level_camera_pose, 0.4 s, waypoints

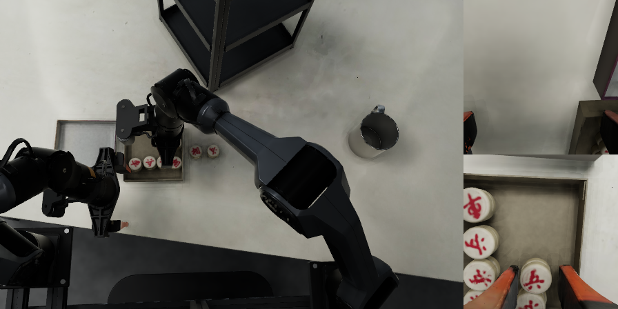R -68 829 271, -16 99 -3, -5 2 100, 35. L -142 829 145, 31 95 3, -2 -2 100, 100. Camera 858, 9 96 28, 100 -9 0
R483707318484599497495502600035 L465707286531595503498498600100

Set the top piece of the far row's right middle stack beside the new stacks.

R483708317484599497495502600035 L465708286529596500499500600100
